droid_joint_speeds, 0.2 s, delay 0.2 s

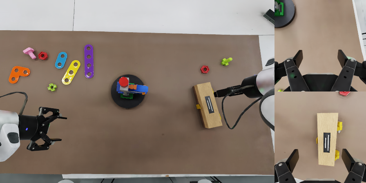R joints 24 -1 -25 -115 10 112 -14, 544 -372 195, -2 17 -99, 18 -97 -17, 88. L joints 2 -21 -7 -135 -29 104 106, 398 293 204, -13 -43 -90, -99 15 7, 79. Camera 459 9 765, 16 -2 -99, 0 -100 2

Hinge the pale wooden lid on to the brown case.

[0.00, 0.00, 0.00, 0.01, 0.00, 0.00, 0.00, 0.00, 0.00, 0.00, 0.00, 0.00, 0.00, 0.00, 0.00, 0.09]
